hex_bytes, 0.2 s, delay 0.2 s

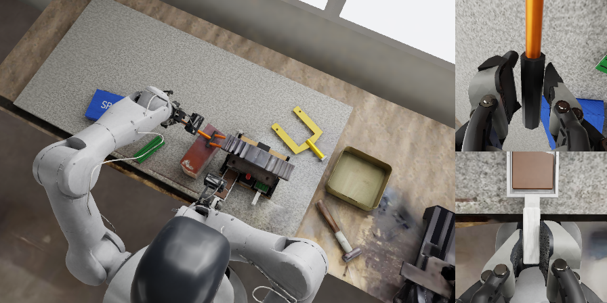R -52 1183 171, 18 91 36, 89 0 -45, 15. L -188 1159 486, 16 95 26, -48 30 -83, 21. Camera 1262, 0 96 29, 100 0 0

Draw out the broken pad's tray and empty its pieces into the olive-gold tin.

83B80D6F88037EE7FBFFF800800800800800800FFF
